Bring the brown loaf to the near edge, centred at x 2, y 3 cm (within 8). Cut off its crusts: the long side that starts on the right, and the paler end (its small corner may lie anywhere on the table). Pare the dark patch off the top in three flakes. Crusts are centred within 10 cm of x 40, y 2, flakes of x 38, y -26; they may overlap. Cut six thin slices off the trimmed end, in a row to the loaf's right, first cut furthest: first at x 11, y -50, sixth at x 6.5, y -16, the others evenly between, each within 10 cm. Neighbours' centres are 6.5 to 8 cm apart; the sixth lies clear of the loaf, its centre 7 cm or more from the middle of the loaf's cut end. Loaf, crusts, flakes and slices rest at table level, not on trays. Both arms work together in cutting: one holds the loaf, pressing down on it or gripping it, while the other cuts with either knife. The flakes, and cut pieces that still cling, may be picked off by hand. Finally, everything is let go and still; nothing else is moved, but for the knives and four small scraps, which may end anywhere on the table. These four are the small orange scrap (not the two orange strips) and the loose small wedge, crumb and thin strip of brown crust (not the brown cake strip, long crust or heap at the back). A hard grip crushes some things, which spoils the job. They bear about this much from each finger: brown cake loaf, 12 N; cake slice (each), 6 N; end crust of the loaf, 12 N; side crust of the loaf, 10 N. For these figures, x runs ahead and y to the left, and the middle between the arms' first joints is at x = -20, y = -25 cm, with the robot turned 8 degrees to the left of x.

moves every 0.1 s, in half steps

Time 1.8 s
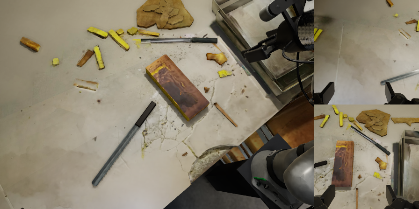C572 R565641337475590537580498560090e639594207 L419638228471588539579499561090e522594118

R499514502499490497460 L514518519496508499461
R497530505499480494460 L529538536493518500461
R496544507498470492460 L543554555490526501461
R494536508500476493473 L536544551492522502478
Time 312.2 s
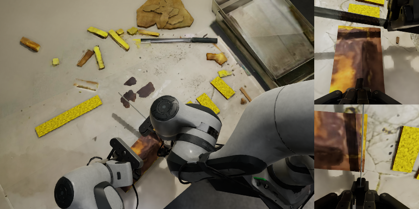C572 R516722279514598488565500576017e584570263 L482724268542587528571488431001e439582178

R501510496 L497500505
R504506498 L497500505
L497500505
L497500505
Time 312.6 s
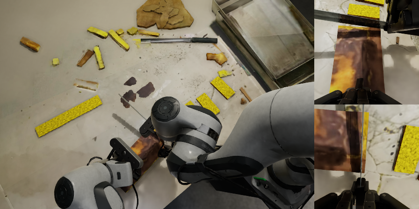C572 R516723278513598488564501577017e583570262 L482724268542587528571488431001e439582178

L497500505
R500496500 L497500505
R500496500 L497500505
R496500502 L497500505
R493506503 L497498505
R493512503 L497498505
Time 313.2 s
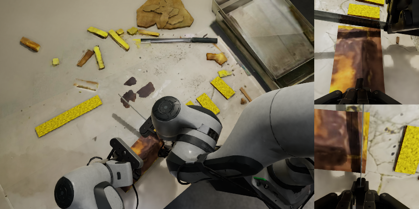C572 R516723278512598487564502577017e583570262 L482724268542587528571488431001e439582179

R495518504 L498498503
R497522505 L497498505
R498522506 L498498503
R498520503 L497498505
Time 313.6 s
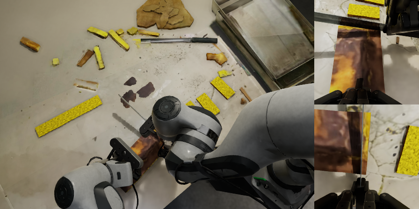C572 R516724278512598486565503576017e582570262 L482724268542587528571488431001e439582179

R498520503 L497500505
R496522502 L497500505
R496522502 L498500503
R494524501 L498500503
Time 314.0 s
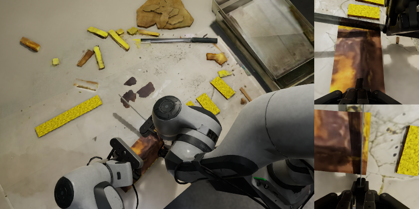C572 R515725278511598486565504576017e581570262 L482724268542586528571488430001e439582179

R494524501 L498500503
R494524498 L498500503
R494520498 L498500503
R493520496 L498500503
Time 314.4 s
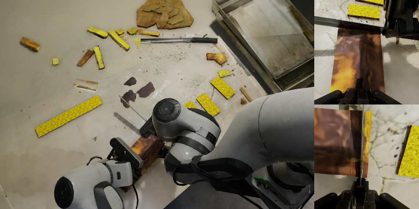C572 R516727278512598487565503576017e579571261 L482724268542586528571489430001e439582179

R493518496
R492518494
R492518494
R492518494
